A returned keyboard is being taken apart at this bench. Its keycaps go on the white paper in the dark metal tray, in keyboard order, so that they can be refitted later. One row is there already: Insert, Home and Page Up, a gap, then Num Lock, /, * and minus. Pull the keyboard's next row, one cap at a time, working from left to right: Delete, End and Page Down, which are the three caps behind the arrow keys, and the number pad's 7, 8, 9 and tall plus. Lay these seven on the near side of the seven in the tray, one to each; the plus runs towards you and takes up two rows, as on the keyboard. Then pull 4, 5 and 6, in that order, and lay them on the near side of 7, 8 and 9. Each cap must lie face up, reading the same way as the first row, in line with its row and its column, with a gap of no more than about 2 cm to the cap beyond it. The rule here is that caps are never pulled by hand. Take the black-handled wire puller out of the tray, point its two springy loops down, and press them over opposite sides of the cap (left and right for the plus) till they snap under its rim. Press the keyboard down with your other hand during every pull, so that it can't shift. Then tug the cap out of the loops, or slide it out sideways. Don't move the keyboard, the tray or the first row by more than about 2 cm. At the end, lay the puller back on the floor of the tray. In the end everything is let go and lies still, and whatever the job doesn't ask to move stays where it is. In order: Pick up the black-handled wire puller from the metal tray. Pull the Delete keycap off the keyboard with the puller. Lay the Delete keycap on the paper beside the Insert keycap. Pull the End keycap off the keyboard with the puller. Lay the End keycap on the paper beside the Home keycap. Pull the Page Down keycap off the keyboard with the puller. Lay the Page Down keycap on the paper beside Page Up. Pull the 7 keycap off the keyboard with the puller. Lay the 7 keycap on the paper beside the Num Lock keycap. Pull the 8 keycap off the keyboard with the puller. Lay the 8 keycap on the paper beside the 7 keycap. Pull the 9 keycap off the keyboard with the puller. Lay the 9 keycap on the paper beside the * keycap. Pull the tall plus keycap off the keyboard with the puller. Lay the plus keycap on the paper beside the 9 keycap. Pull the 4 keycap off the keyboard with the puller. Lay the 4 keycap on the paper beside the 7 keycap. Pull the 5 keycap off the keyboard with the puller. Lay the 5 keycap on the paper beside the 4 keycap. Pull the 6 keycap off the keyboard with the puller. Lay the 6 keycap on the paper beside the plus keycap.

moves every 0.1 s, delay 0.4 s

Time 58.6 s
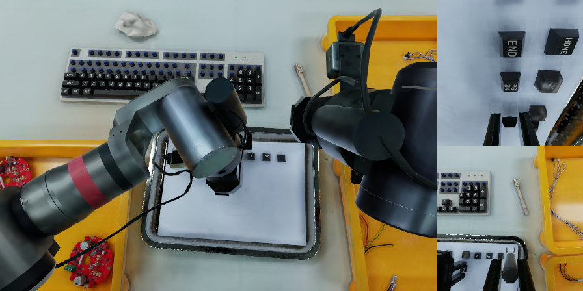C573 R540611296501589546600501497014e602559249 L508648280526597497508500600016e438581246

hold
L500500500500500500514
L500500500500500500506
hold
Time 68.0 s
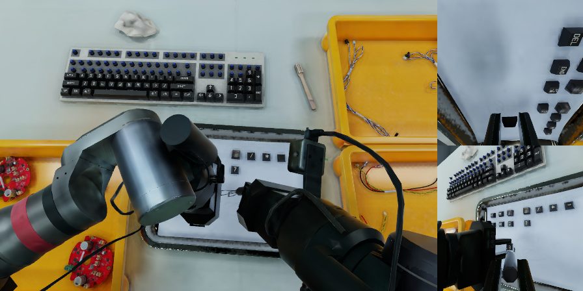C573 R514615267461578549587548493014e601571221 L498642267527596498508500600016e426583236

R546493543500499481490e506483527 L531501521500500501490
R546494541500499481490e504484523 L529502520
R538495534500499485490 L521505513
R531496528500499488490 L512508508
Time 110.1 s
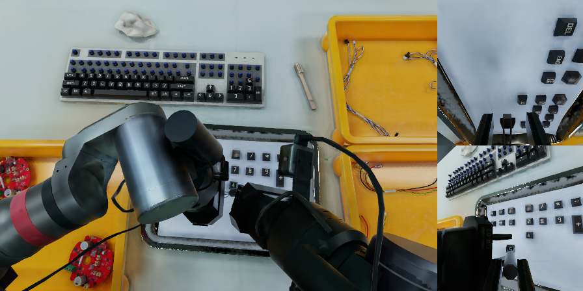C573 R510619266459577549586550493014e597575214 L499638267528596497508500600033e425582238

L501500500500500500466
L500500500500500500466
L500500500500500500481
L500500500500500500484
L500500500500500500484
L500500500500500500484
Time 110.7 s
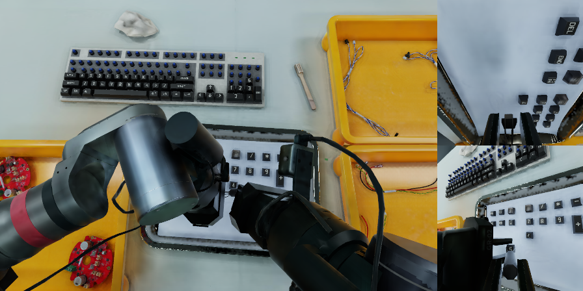C573 R510619266459577549586550493014e597575214 L500639266528596497508500600016e425582238

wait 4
R501498500 L499502500
R503495500 L498504500
R505491499 L494508500
R506488499 L491512500
R510491504500500498490 L496508501
R513493510500500496490 L499506501
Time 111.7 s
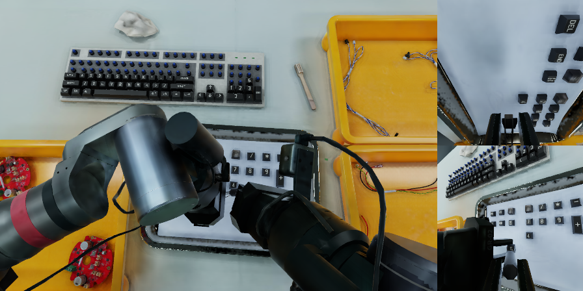C573 R511618266459577549586550493014e598574214 L500638267529596498508500600016e424582238

R522494521500499491490 L510504504
R531495528499498486490 L520502506500500501490
R539493535500498483490 L529499508
R544493538500498481490e506487532 L531499508501500501490
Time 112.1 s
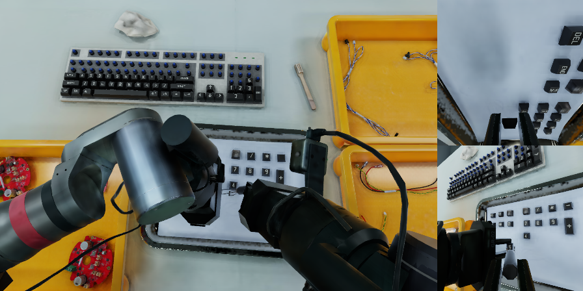C573 R514614267461578549587549492014e600573216 L498642267528596497508500600016e424582237

R545494540499499480490e505486530 L529502508
R544495540499499481490 L525505507
R536495534500499485490 L515508504
R529496526500499488490 L507510502
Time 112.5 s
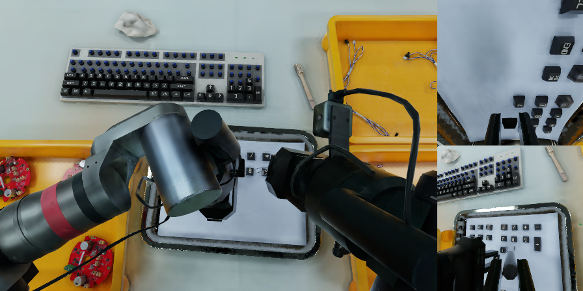C573 R530612280480586547597525495014e604568230 L508643270527596498508500600016e433583241

R516498514500499493490 L501511501
R506499506 L501509500
L500506500e499496508
L500503499e498495510
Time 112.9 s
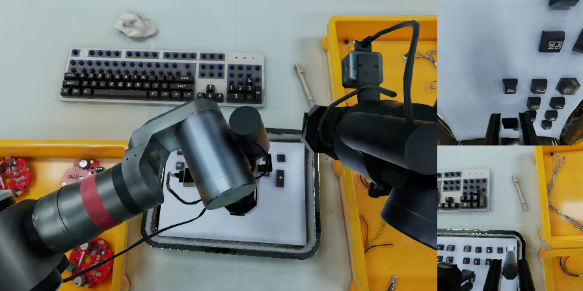C573 R545610294499589546600502497014e605563239 L515646271527596498508500600016e440583243

Re502495505 L499501502
Re502495505
hold
hold
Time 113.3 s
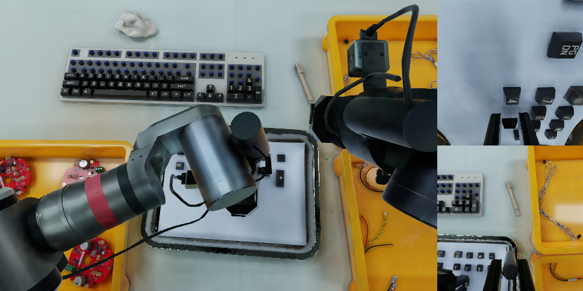C573 R547610296501589547600501497014e606561241 L515649271527596498508500600016e440582244

hold
L500500500500500501514
L500500500500500501506
R499500502 L500493500
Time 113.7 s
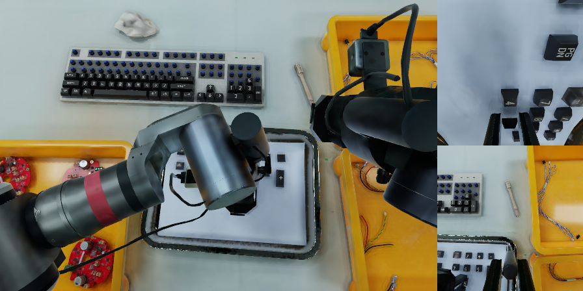C573 R547610296501589546600500497014e606560242 L515649272526596498508500600016e440582245

R498500504 L499487500
R487502515 L499480502
R478503525e478505527 L497476504e493493512
R469503537e468505535 L488480513e487491513
R464503545 L479486521502500501500
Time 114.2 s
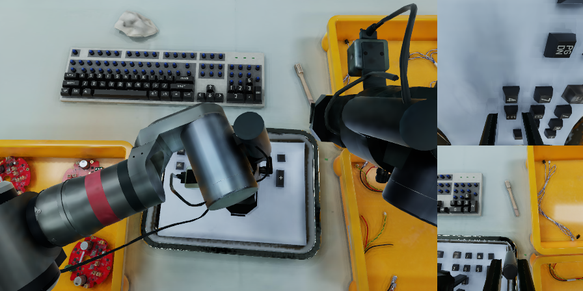C573 R547610296501589546600500497014e605560243 L515647271526597498508500600023e440582246

R459504547 L468493531503499501500
R459504548 L462496537
R463506543 L453497545503498501500
R467508539 L450496549504498502500
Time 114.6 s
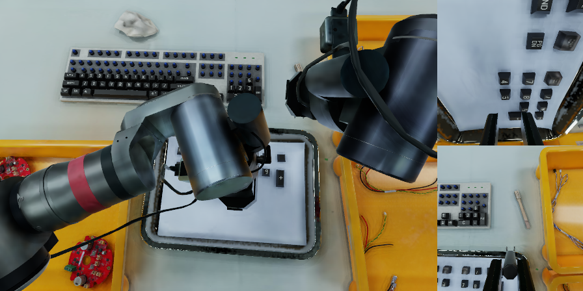C573 R535612311502589546600500497014e593562254 L511639276525597499508499600022e435578250

R477511526 L447496552504498502500
R486510516 L446496554504498501500e482487506
R494510506 L445496553504498502500e486488506
R498506502 L447496550503497501500
